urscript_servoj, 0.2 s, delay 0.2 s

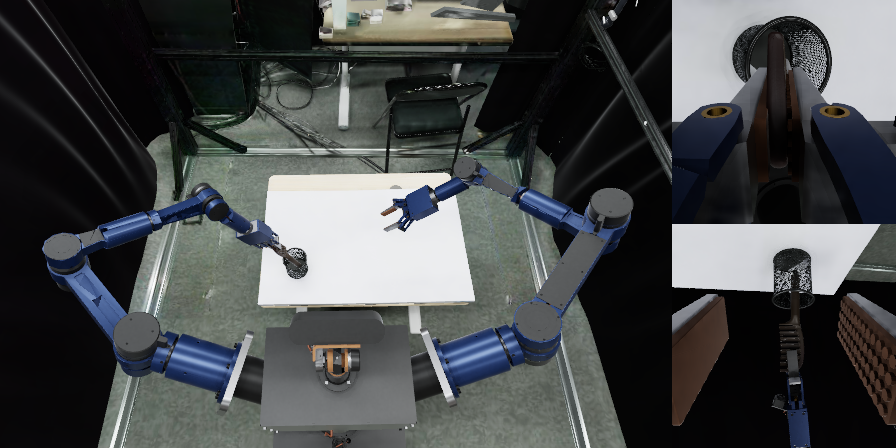R joints -6 34 -84 -30 -54 -79, 478 -169 270, -7 74 -66, -100 -9 0, 51. L joints 7 31 -99 75 -50 126, 426 202 206, 11 -35 -93, 8 -93 36, 5. Camera -184 -4 1449, 49 0 -87, -2 -100 -1
servoj([-0.1045, 0.5978, -1.4595, -0.5156, -0.9360, -1.3867]) # right
rq_move(83) # right
servoj([0.1295, 0.5473, -1.7360, 1.3140, -0.8712, 2.1924]) # left
rq_move(237) # left

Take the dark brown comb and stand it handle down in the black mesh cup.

servoj([-0.1068, 0.5964, -1.4525, -0.5118, -0.9426, -1.3963]) # right
rq_move(77) # right
servoj([0.1754, 0.5680, -1.7245, 1.3434, -0.8326, 2.1877]) # left
rq_move(255) # left
